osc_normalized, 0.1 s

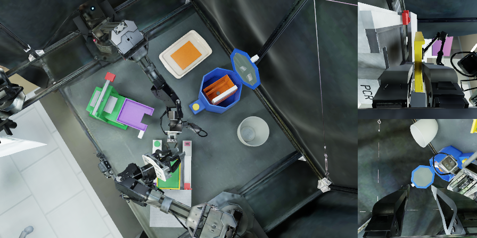R -29 -137 280, 93 -12 -36, -22 59 -78, 39. L -67 -134 141, -57 -82 -10, -6 -8 100, 9. Camera -63 -163 1283, 10 12 -99, 83 -56 1

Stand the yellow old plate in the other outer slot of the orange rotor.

[0.000, 0.000, 0.000, 0.000, 0.000, 0.000, -0.24, 0.000, 0.000, 0.000, 0.000, 0.000, 0.000, 1.00]
